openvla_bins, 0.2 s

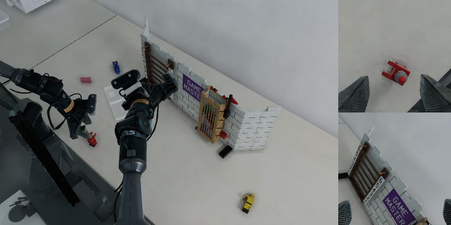R -40 -84 862, 17 -55 82, 84 -35 -41, 100. L -296 58 1113, 30 57 76, 9 78 -62, 56. Camera 1010, -1 -61 -79

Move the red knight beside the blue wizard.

128 128 128 128 128 128 255 125 129 128 129 129 136 141
